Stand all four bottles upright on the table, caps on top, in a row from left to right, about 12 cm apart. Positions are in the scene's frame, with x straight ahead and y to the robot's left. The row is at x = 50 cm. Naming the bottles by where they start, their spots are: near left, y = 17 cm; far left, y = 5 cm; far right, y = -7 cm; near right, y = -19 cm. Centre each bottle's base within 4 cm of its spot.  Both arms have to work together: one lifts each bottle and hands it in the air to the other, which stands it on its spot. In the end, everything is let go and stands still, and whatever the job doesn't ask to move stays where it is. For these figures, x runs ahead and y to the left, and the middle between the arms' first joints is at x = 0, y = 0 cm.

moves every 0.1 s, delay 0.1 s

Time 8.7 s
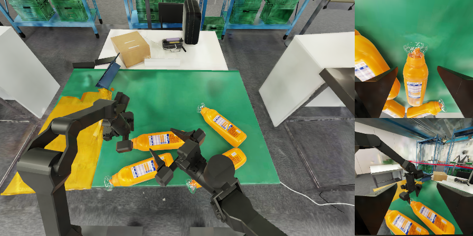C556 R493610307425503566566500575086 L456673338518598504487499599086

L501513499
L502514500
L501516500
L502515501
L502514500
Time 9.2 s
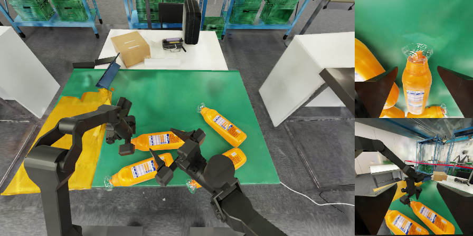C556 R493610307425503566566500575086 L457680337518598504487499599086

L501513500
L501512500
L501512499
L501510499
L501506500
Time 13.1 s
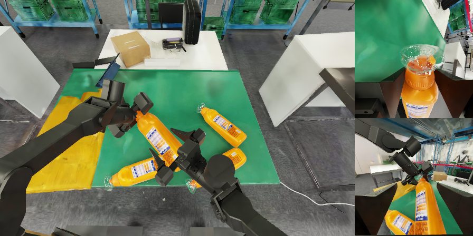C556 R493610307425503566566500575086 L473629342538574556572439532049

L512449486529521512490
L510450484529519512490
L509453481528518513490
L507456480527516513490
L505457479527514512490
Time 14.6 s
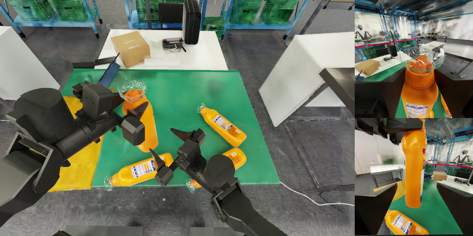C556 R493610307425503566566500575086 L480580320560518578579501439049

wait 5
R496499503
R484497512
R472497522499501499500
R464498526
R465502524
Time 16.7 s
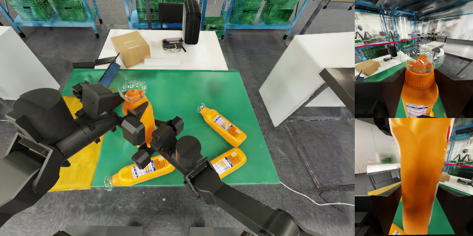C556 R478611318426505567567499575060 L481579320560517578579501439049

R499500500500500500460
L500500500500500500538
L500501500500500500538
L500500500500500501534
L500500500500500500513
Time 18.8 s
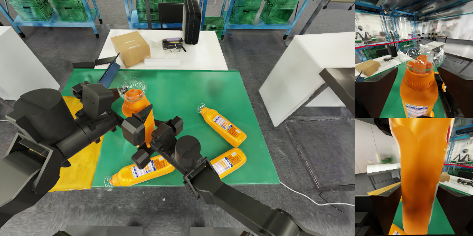C556 R477611318426505567567499575060 L480579320560517578579501439086

L466494454500500501500
L473498459
L488501480
L497501496
hold
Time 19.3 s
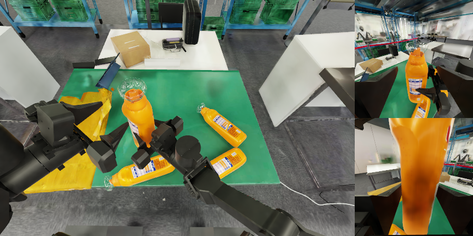C556 R477611318426505567567499575060 L469577305560517578579501439086

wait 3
R500502503
R498504512500503500490
R496507525500507500490
R494513536500511500490
R493518544499513500490
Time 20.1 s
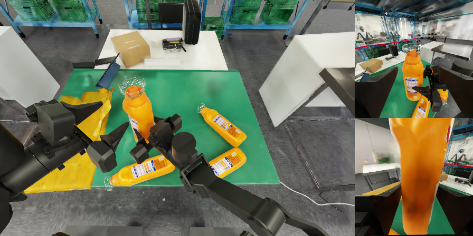C556 R476613325430505571571499571060 L469577306560517578579501439086

R495524550499515501490
R496532552500516501490
R498540552500517500490
R502545549499518500490
R505548544499517500490
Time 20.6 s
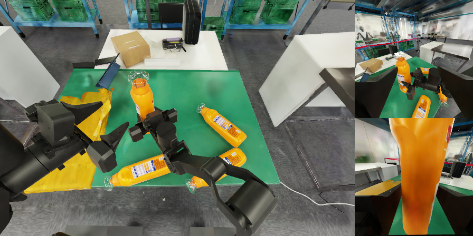C556 R475630349451506587587499549060 L469577306560517578579501439086

R507548537500516501490
R509545530500514501490
R511541523500512501490
R509532515500509500490
R506518509500506500490
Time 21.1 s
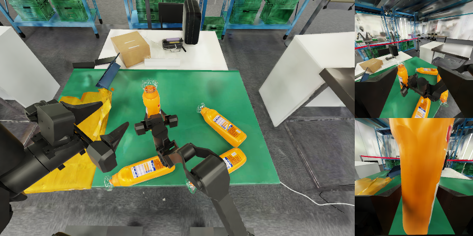C556 R480653364474506596596498527060 L469577306560517578579501439086

R502507504
hold
hold
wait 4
R500506500
R499512500
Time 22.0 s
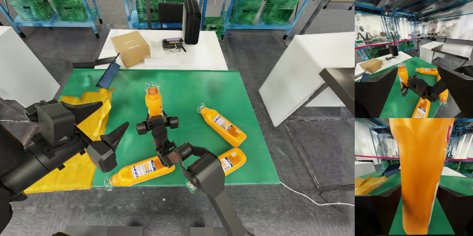C556 R481656366478506597597498523060 L469577306560517578579501439086

R500512501
R499509500
R500506500
R501506500
R500503500500500500528
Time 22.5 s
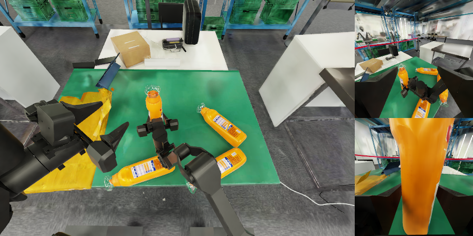C556 R481661366478506597597498523060 L469577306560517578579501439086

R500501500500500500528
R500501500500500500525
hold
hold
hold
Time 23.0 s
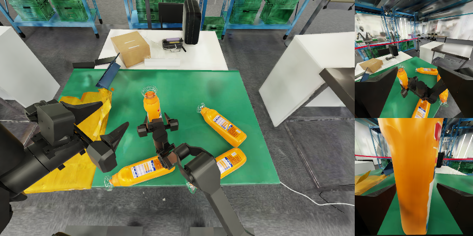C556 R481661366478506597597498523086 L469577306560517578579501439086

hold
hold
R501499494
R503499488500499500500
R504499485
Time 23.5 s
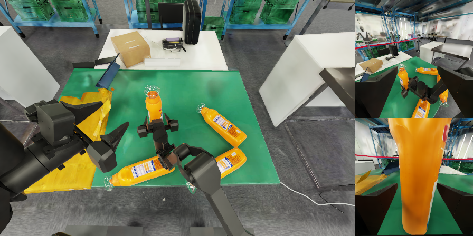C556 R482661364477506597597498523086 L469577306560517578579501439086

R504498486500498500500
R503498487
R503498489
R503495490
R503491490500499500500
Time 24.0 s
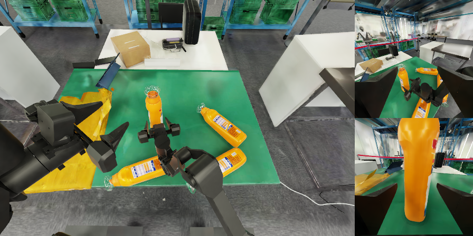C556 R483660358475506597597498525086 L469577306560517578579501439086

R503489489
R503490489500498500500
R503490489
R503490489
R503489489
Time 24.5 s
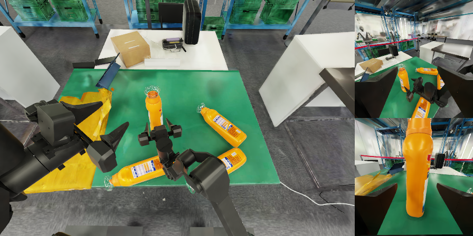C556 R484655353473506596596498527086 L469577306560517578579501439086

R503492492
R501496497
hold
hold
hold
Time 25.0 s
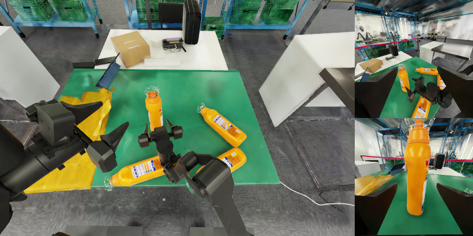C556 R485653350473506596596498528086 L469577306560517578579501439086

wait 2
R499497499500499500500
R499491497500497500500
R497482492500494500500
R495473487500492500500
R495465483500490500500
R496461477500488500500
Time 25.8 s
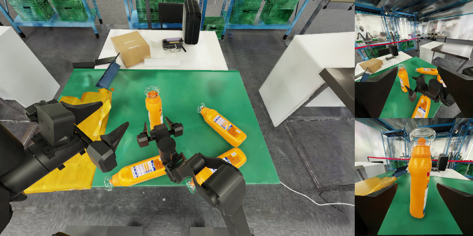C556 R483644347465506594594499535086 L469577306560517578579501439086

R498460472501487500500
R500461466501486500500
R502462462501485500500
R505465458500485499500
R507470456500485499500
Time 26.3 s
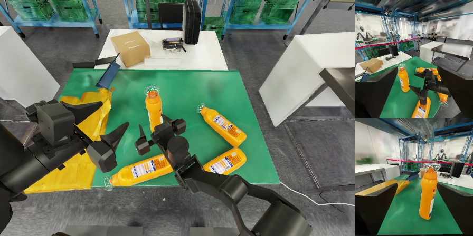C556 R482623332444504583583500556086 L469577306560517578579501439086

R508476455500486500500
R509482455501486500500
R509487458501487500500
R508491463501489500500
R507495470500491500500
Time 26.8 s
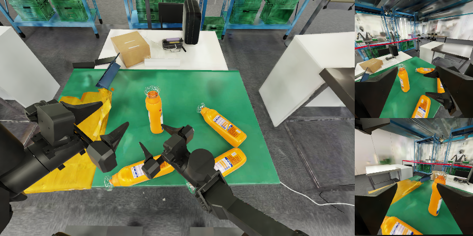C556 R486611310426503567567500574086 L469577306560517578579501439086

R506498477500493499500
R503498486500496499500
R501500494
hold
hold
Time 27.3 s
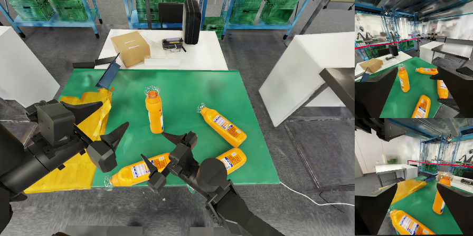C556 R487610302421503561561500579086 L469577306560517578579501439086

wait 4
L500502500499500500500
L500505502496499498500
L499511505493498496500
L498517508489497494500
L497522510485495493500
L497526512482494491500
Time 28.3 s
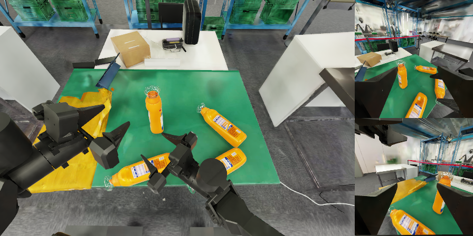C556 R487610302421504561561500579086 L468582308558523578581490442086

L495531512480492489500
L495535512478490488500
L493540512476488487500
L492542511475487486500
L490545509474485485500
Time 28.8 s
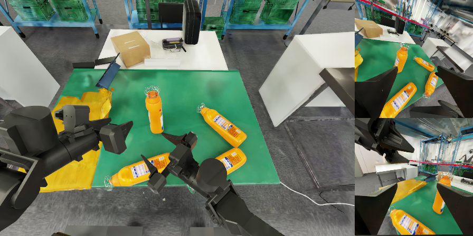C556 R487610302421504561561500579086 L466599314551542575584457467086

L490546507473483485500
L488548504472480485500
L488550501471479485500
L487549498471477485500
L486548495472476486500
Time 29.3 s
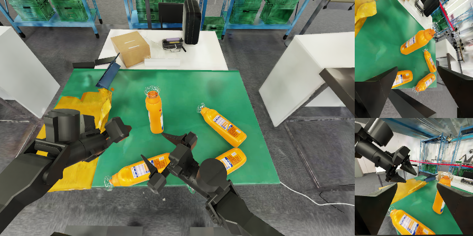C556 R487610302421504561561500579086 L460622316540565564572434522086

L485547493473474488500
L486546490473474489500
L486544487474473489500
L486541484476473491500
L487539482477473492500
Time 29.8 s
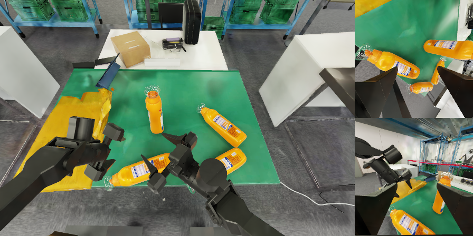C556 R487610302421504561561500579086 L453645311530585544537447577086

L487535482478474494500
L488532481479474495500
L489528481482476497500
L491525481483478498500
L491522481485480498500
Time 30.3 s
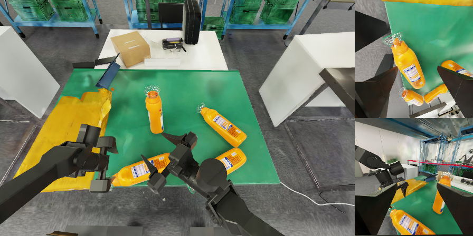C556 R487610302421504561561500579086 L447661302521595522494478597086

L493517484487482499500
L494515485489485500500
L495511488491488500500
L496508492494491500500
L498505495496495500500
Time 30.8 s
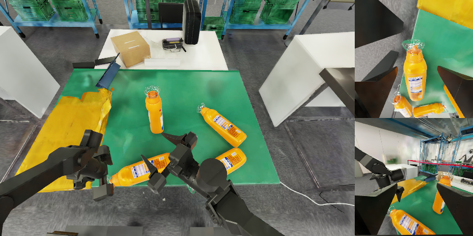C556 R487610302421504561561500579086 L443668295517598508468498595086

L500502498
hold
hold
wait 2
L500506500
L501512501
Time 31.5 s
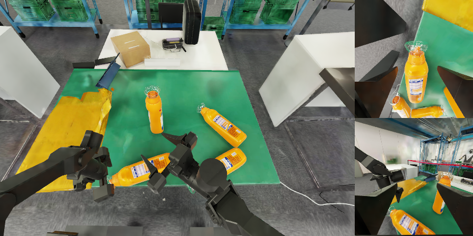C556 R487610302421504561561500579086 L443670294517598506465500594086

L502515500
L502515501
L501511499
L501511500
L501513501
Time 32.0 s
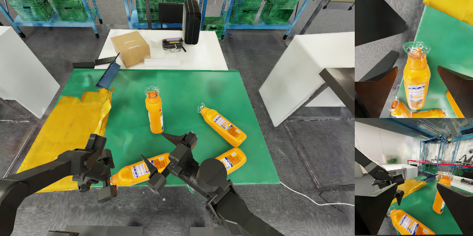C556 R487610302421504561561500579086 L444676294517598506465500594086

L502515500
L501514500
L501514500
L501513500
L502512501
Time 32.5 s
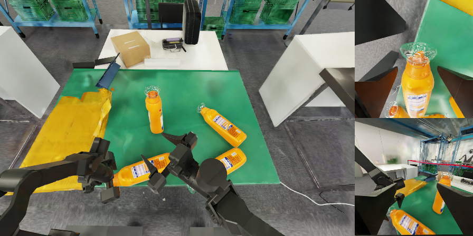C556 R487610302421504561561500579086 L445683294517598506465500594086

L502510501
L501509500
L500506499
L500503499500500500460
L500501499500500500460
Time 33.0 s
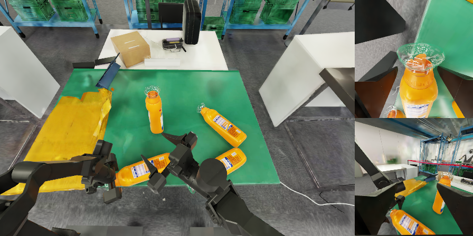C556 R487610302421504561561500579086 L445687294517598506465500594078

L499500500500500500460
L500500500500500500460
L500500499500500500460
L499500500500500500460
L500501500500500500460
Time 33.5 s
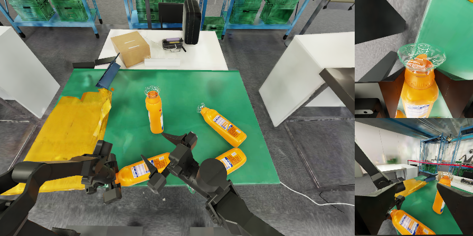C556 R487610302421504561561500579086 L445687294517598506465500594050

L500495500
L500488500
L500484500
L500484501
L500484501
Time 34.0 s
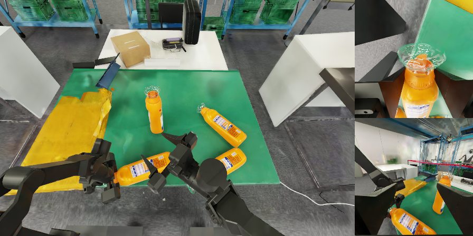C556 R487610302421504561561500579086 L445683294516599506465500594049

L501490501
L500497500
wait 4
L501499501
L501497503502502500490
L502494507505506500490
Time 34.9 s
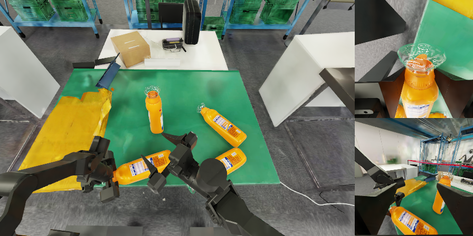C556 R487610302421504561561500579086 L445679294516598506465500594049

L503491511507509500490
L504489514509512500490
L505485517511514501490
L506482520513516502490
L507478522514518502490
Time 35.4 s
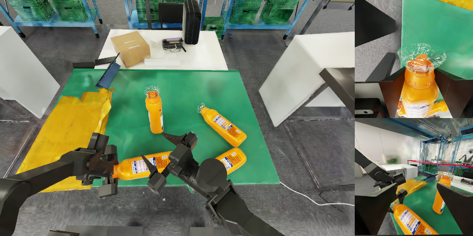C556 R487610302421504561561500579086 L447674300519597517483486598049

L508475523515521503490
L508471524517522504490
L509469523519523505490
L510464524521523506490
L510462522521524508490
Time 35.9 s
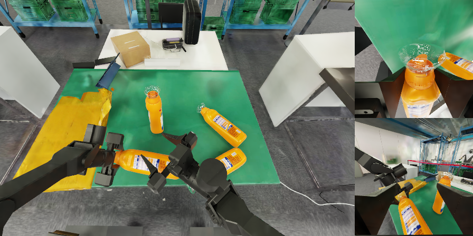C556 R487610302421504561561500579086 L451661312524590537520459589049

L510459521522524510490
L511456519523524511490
L511453517524524511490
L510452514525523512490
L510451512525522514490
